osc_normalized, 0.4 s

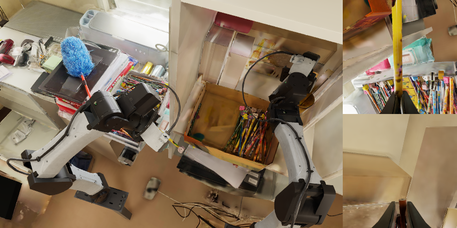R 533 -313 427, 87 -48 13, -50 -84 21, 11. L 209 133 330, 41 -27 -87, -76 42 -49, 6. Camera -97 -2 962, 50 13 -86, 28 -96 2

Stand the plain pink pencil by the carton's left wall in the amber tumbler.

[0.008, 0.018, -0.085, -0.023, 0.039, 0.028, 1.00, 0.060, -0.429, 0.063, -0.368, 0.090, 0.576, 1.00]
